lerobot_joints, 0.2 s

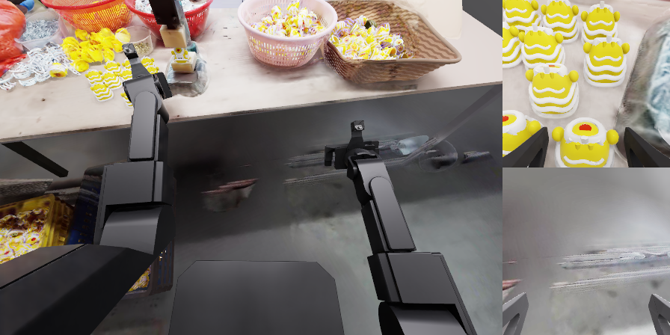R joints -5 9 1 -85 0 0 35, 602 -271 -82, 83 -8 -56, 1 -99 16, 99. L joints 31 -4 4 72 -4 20 -49, 725 331 30, 73 36 -58, 44 -90 0, 60. Torso joints 140. Base. Camera 218 26 442, 50 0 -86, 1 -100 1
{"right_j1.pos": -5.2, "right_j2.pos": 9.5, "right_j3.pos": 1.1, "right_j4.pos": -85.3, "right_j5.pos": -0.4, "right_j6.pos": 0.4, "right_j7.pos": 34.7, "right_grip.pos": 99, "left_j1.pos": 30.9, "left_j2.pos": -3.7, "left_j3.pos": 4.2, "left_j4.pos": 71.9, "left_j5.pos": -3.7, "left_j6.pos": 20.2, "left_j7.pos": -49.1, "left_grip.pos": 60, "t1.pos": 140.0, "forward.pos": 0.0, "left.pos": 0.0, "turn_left.pos": 0.0}

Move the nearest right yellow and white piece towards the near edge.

{"right_j1.pos": -5.2, "right_j2.pos": 9.5, "right_j3.pos": 1.1, "right_j4.pos": -85.3, "right_j5.pos": -0.4, "right_j6.pos": 0.4, "right_j7.pos": 34.7, "right_grip.pos": 99, "left_j1.pos": 31.3, "left_j2.pos": -3.8, "left_j3.pos": 4.3, "left_j4.pos": 71.3, "left_j5.pos": -3.6, "left_j6.pos": 20.2, "left_j7.pos": -49.0, "left_grip.pos": 61, "t1.pos": 140.0, "forward.pos": -0.1, "left.pos": 0.0, "turn_left.pos": 0.0}
